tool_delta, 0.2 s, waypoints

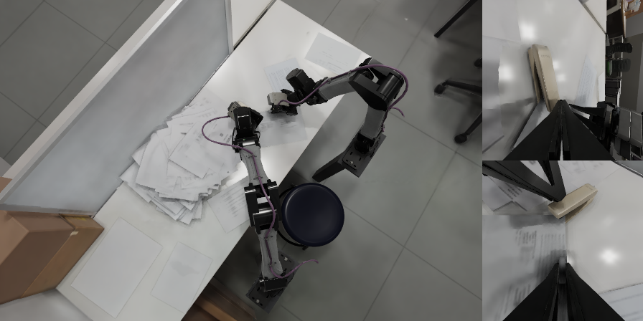R 134 1146 461, -68 73 -12, -18 -1 98, 8. L 47 1108 435, 21 63 75, 48 -73 48, 0. Camera 1166, 0 98 21, 100 0 0

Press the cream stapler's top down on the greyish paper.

R500500500500500500492 L498496504500500500500
